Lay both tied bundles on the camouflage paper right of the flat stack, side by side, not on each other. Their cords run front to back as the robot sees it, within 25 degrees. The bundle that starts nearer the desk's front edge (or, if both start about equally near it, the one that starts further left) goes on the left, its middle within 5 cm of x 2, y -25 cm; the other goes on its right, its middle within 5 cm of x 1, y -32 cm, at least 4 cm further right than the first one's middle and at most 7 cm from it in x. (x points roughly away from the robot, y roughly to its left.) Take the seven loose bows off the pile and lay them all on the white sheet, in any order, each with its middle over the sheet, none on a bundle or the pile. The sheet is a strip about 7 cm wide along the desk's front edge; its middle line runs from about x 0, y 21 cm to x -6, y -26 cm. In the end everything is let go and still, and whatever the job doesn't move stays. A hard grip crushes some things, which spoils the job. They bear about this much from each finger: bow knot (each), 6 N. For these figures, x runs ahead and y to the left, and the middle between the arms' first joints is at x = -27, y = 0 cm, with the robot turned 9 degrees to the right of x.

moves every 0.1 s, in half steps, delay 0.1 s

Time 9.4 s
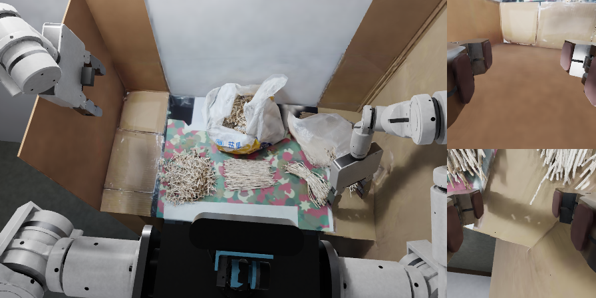C568 R613808324518595473593493537101e587629315 L412717382500595531491531405102e358609288

R498424504500500500495
R494394504500498500495e515432437
R464420519504492504493e513444447
R428456530507486509488
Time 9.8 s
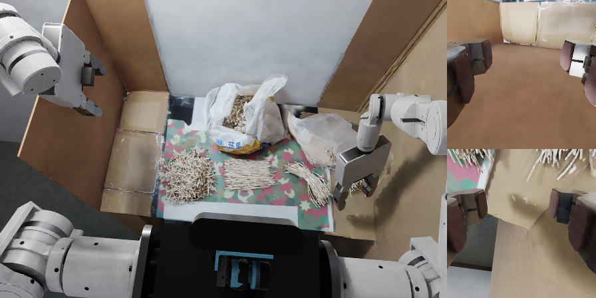C568 R609790326517595475591494541081e586620306 L412717382500595531491531405102e358609288

R400474531507480511496
R383480536507478511490
R390484550507480511507e494498497
R407486562505482510500e505506514
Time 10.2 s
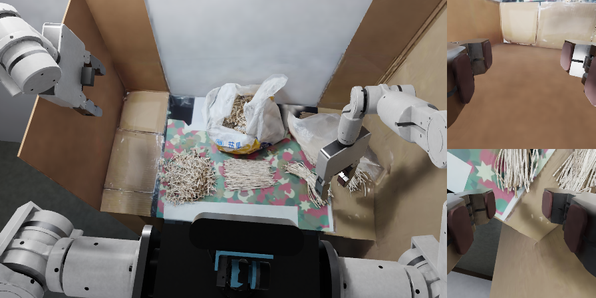C568 R586786335513598482584499553076e584618304 L412717382500595531491531405102e358609288

R440492573503490506500
R467498581
R487502559
R493502533e518518527
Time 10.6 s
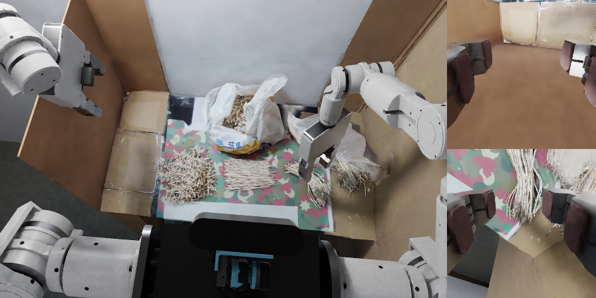C568 R580785349512598484583500556076e585621307 L412717382500595531491531405102e358609288

R497500512e519506514
R496500504
hold
hold
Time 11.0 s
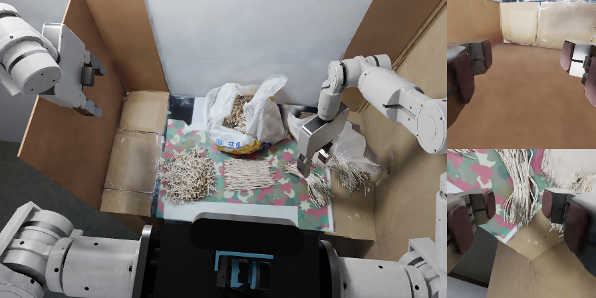C568 R580785350512598483583499556076e586623310 L412717382500595531491531405102e358609288

hold
R500506500
R502514500
R506538496
R507562491e519526531
R511576485e521534538
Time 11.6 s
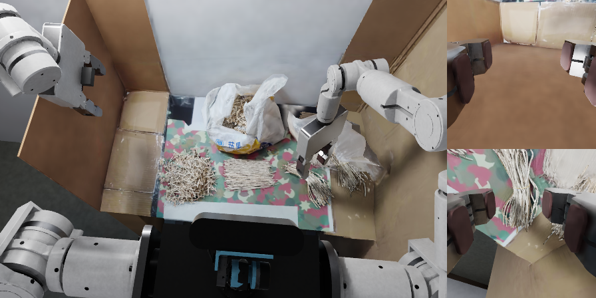C568 R581793350512598484583499556076e587626313 L412717382500595531491531405102e358609288

R509582485
R509578485
R509572487
R507548491
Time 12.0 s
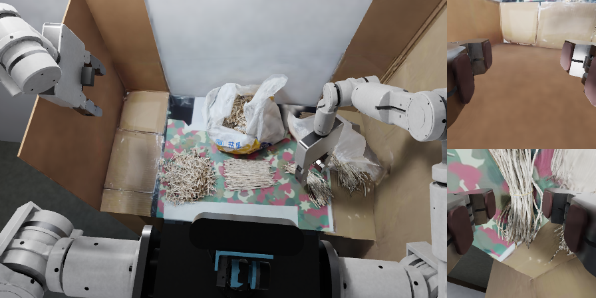C568 R582809348512598483583500556076e589633320 L412717382500595531491531405102e358609288

R505526494e515516515
R502508496500500500460e515506509
R498502498500502502460
R500500500500502500496
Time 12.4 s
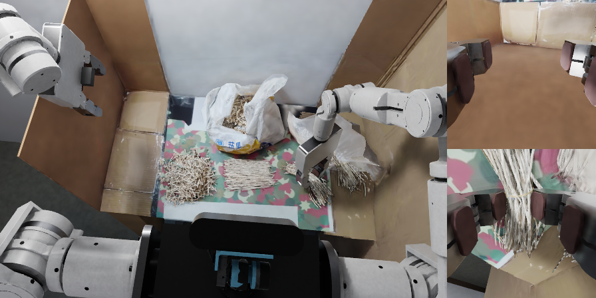C568 R583812346512598483583500556036e591636323 L412717382500595531491531405102e358609288

R500500500500500500493
R500500500500500500506
hold
hold
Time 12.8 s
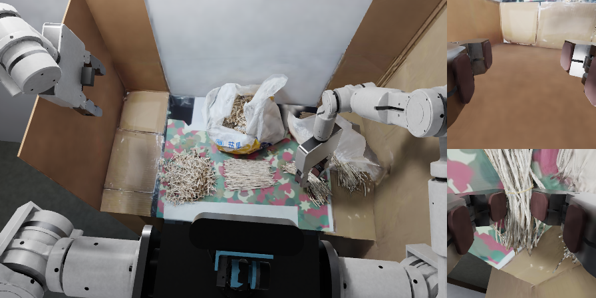C568 R583812346512598483583500555029e591636323 L412717382500595531491531405102e358609288

hold
hold
R500488500
R500478500
R500448502
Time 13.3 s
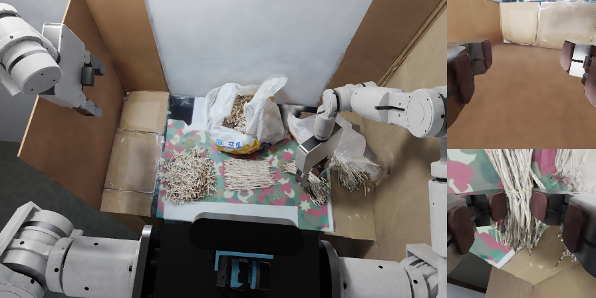C568 R583808346512598483583500555029e591633320 L412717382500595531491531405102e358609288

R500422500
R498436504
R498460504
R500484502
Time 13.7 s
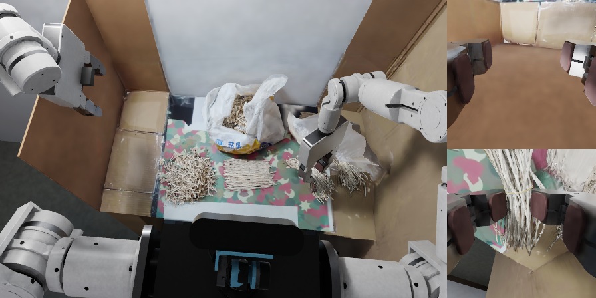C568 R583798347512598483584499555029e592628316 L412717382500595531491531405102e358609288

R500496502e510498501
Re510502503
hold
hold
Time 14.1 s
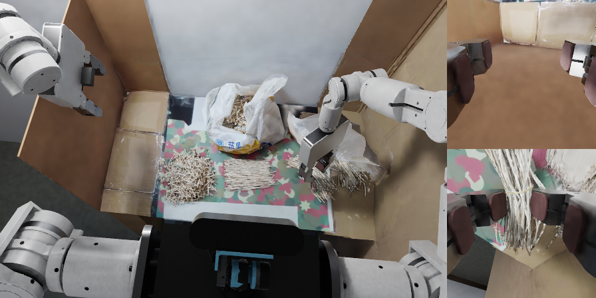C568 R583797347512598483583500555029e593627316 L412717382500595531491531405102e358609288

hold
R494500497500506500500
R489500493500512500500
R466500479500534500500
R445500467500556500500
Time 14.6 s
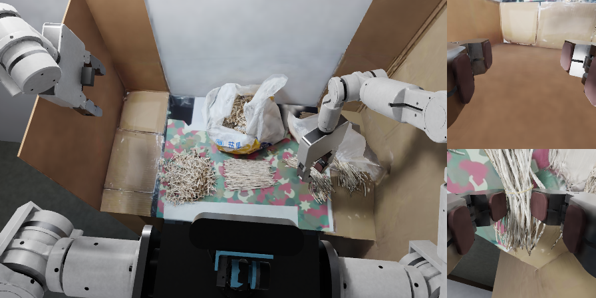C568 R578797343508598481593500538029e591626315 L412717382500595531491531405102e358609288

R436500459500566500500
R434500457500570500500
R443502463500558500500e495490490
R455506472500544500500e501494494
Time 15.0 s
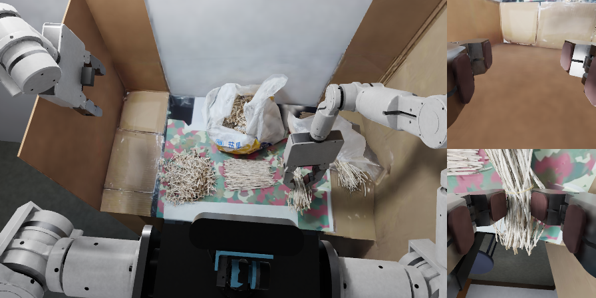C568 R566798336500598480600500496029e589625313 L412717382500595531491531405102e358609288

R472528482498524500500
R491548493500508500500
R498562496
R500564496
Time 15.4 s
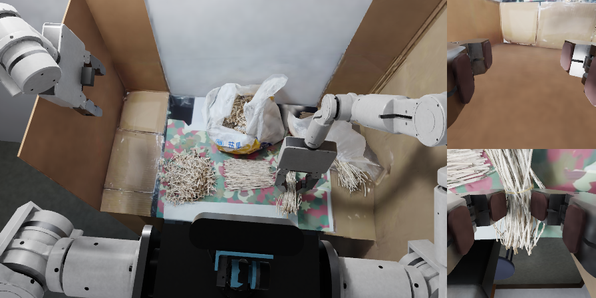C568 R562808334497598480599500484029e589629317 L412717382500595531491531405102e358609288

R500544496e513534531
R500524496e516520521
R498508498498500500520
R500498500498500500520
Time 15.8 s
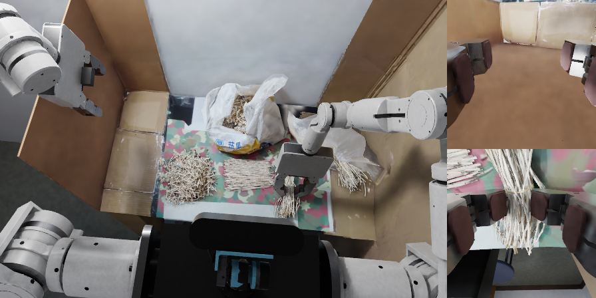C568 R563812334497598480599500484044e590633320 L412717382500595531491531405102e358609288

R500496502500500500523
R500496500500500500517
R500498498500500500506
Re512500503
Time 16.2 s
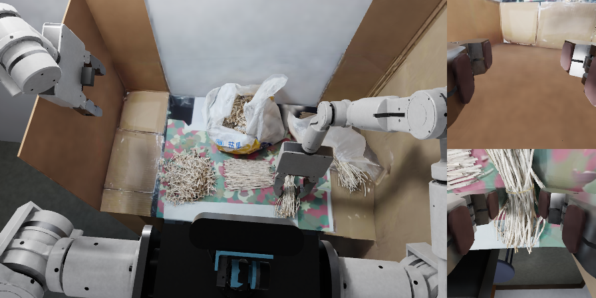C568 R563812334497598479599500484063e590633321 L412717382500595531491531405102e358609288

Re512500503
hold
hold
hold
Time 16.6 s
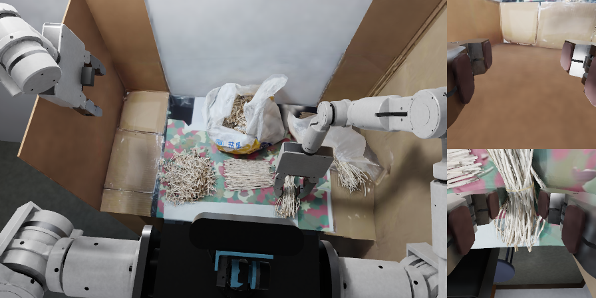C568 R563812334497598479599500484064e591633321 L412717382500595531491531405102e358609288

hold
hold
hold
hold
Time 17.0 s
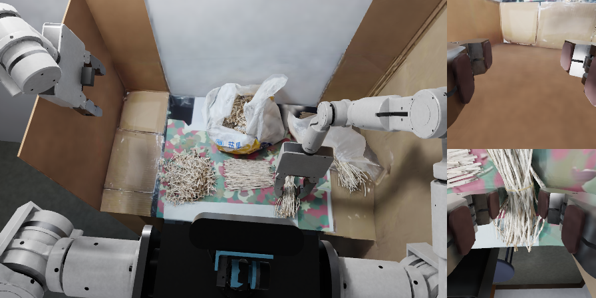C568 R563812334497598479599500485064e591633321 L412717382500595531491531405102e358609288

hold
hold
hold
hold
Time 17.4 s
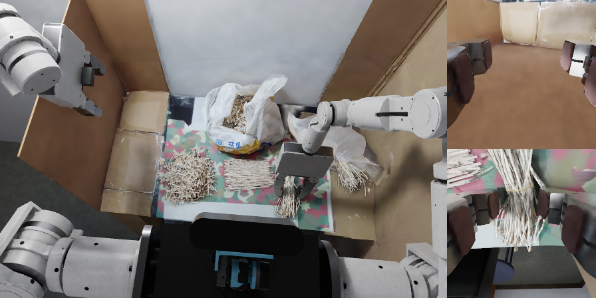C568 R563812334497598479599500484064e591633321 L412717382500595531491531405102e358609288

hold
hold
hold
hold
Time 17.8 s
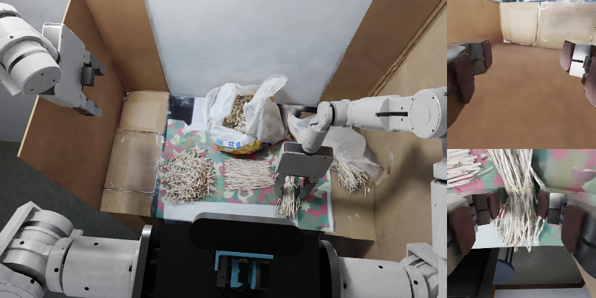C568 R563812334497598479599500484064e591633321 L412717382500595531491531405102e358609288

hold
hold
hold
hold
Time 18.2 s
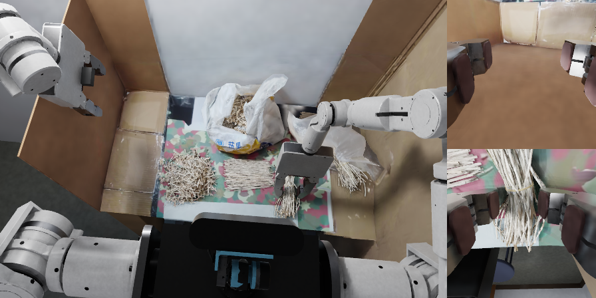C568 R563812334497598479599500484064e591633321 L412717382500595531491531405102e358609288

hold
hold
hold
hold
